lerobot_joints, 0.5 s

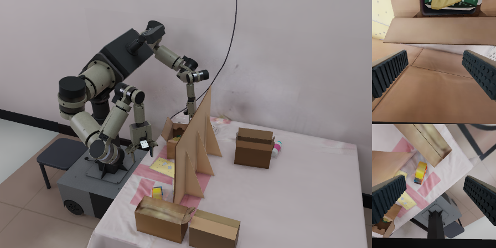R joints -148 -61 47 105 88 -132 -65, 329 -438 382, -1 -1 -100, -69 -72 2, 76. L joints -22 98 134 62 -39 -108 -59, 378 122 198, 11 -6 -99, -20 98 -9, 71. Camera 886 -1413 1325, -28 78 -56, 94 34 0
{"right_j1.pos": -147.7, "right_j2.pos": -61.5, "right_j3.pos": 46.7, "right_j4.pos": 105.2, "right_j5.pos": 88.2, "right_j6.pos": -132.5, "right_j7.pos": -65.1, "right_grip.pos": 100, "left_j1.pos": -22.3, "left_j2.pos": 97.7, "left_j3.pos": 134.1, "left_j4.pos": 62.1, "left_j5.pos": -39.2, "left_j6.pos": -108.3, "left_j7.pos": -58.8, "left_grip.pos": 94}

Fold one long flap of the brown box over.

{"right_j1.pos": -147.7, "right_j2.pos": -61.5, "right_j3.pos": 46.7, "right_j4.pos": 105.2, "right_j5.pos": 88.2, "right_j6.pos": -132.5, "right_j7.pos": -65.1, "right_grip.pos": 100, "left_j1.pos": -20.7, "left_j2.pos": 97.5, "left_j3.pos": 135.7, "left_j4.pos": 58.8, "left_j5.pos": -38.5, "left_j6.pos": -103.7, "left_j7.pos": -57.3, "left_grip.pos": 92}
